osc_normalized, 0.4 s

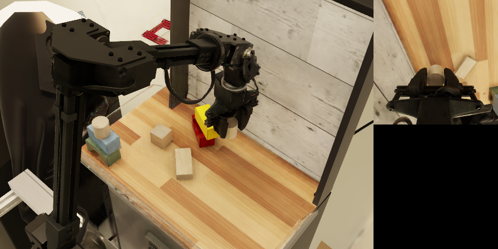R 342 3 92, 1 -1 -100, -96 29 -1, 28. Camera -99 -299 677, 50 45 -74, 67 -74 0

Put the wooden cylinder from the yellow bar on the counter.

[0.010, -0.025, -0.179, -0.011, -0.017, 0.051, 1.00]
